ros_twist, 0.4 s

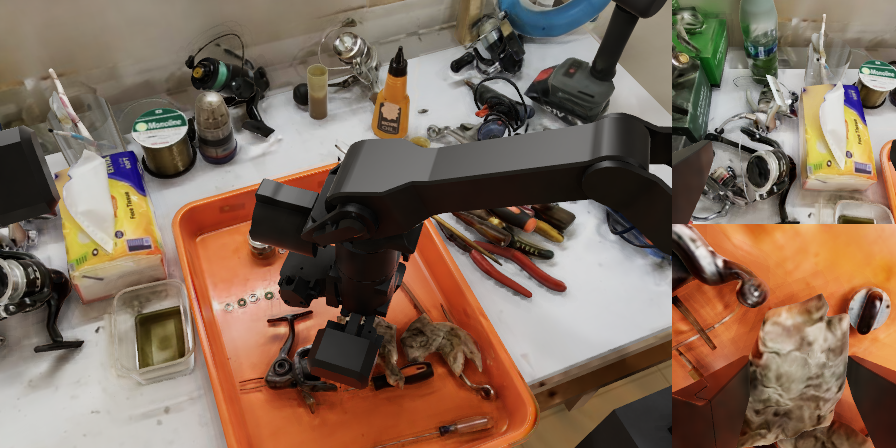R 240 -16 34, -2 -2 -100, 77 -64 0, 46. L 354 306 287, 77 -1 -64, 1 -100 2, 86. Camera -43 127 663, 55 -21 -81, -36 -93 0

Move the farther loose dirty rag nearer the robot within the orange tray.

right_twist: {linear: {x: -0.002, y: 0.001, z: -0.004}, angular: {x: 0.00, y: 0.00, z: 0.00}}
right_gripper: {position: 0.043}
left_twist: {linear: {x: 0.000, y: 0.000, z: 0.000}, angular: {x: 0.00, y: 0.00, z: 0.00}}
left_gripper: {position: 0.086}
